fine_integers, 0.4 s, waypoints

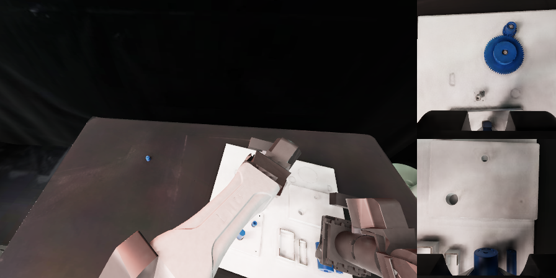R 250 -243 32, 33 -8 -94, -22 -98 1, 29. L 401 -74 32, 43 -12 -90, -29 -96 0, 10. Camera 192 55 550, 63 0 -78, 4 -100 2
25039,-24262,3183,30301,-3328,5370,2923,40064,-7395,3168,29675,-4373,6964,959

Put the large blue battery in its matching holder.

26442,-19646,7633,30376,-3512,5521,0,40226,-7379,6033,29238,-4229,7577,2977
